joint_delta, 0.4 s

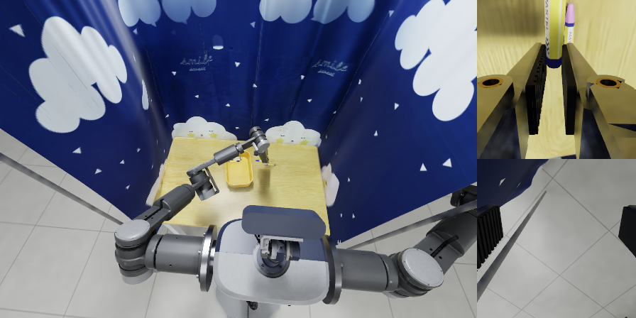R joints -10 35 62 -103 101 144 10, 343 -487 407, -3 2 -100, 65 -76 -4, 74. L joints -141 -107 149 -62 -35 85 -152, 586 -40 107, 15 -26 -95, 99 1 16, 10. Camera -74 75 1154, 53 4 -85, 8 -100 0

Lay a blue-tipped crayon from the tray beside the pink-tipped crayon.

L512464501518543493494490
